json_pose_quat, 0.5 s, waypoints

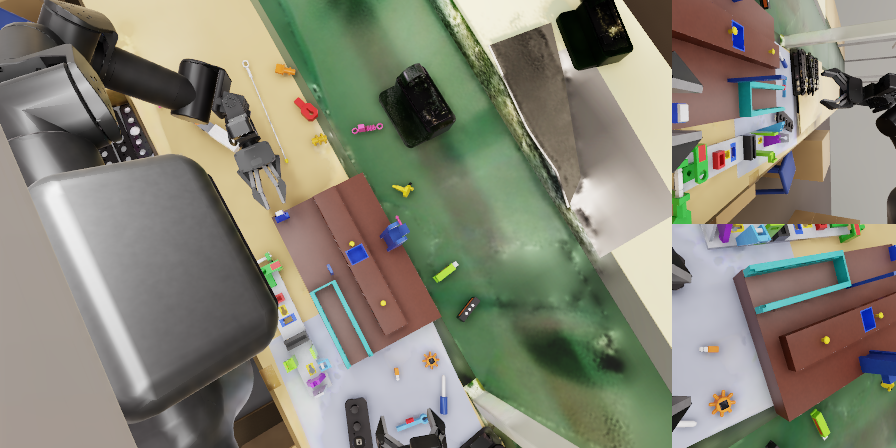R 200 -331 151, 20 55 -81, 94 -34 0, 83. L 172 176 127, -9 -97 -25, -100 10 -1, 29. Camera 192 -67 973, 8 16 -98, 88 -48 0
{"right": {"position": [0.200, -0.331, 0.151], "rotation": [0.177, -0.779, -0.546, -0.254], "gripper": 0.083}, "left": {"position": [0.172, 0.176, 0.127], "rotation": [0.452, 0.528, -0.586, 0.416], "gripper": 0.029}}

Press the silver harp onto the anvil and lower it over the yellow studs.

{"right": {"rotation": [0.176, -0.779, -0.545, -0.253], "gripper": 0.082}, "left": {"position": [0.171, 0.187, 0.125], "rotation": [0.444, 0.541, -0.582, 0.414]}}
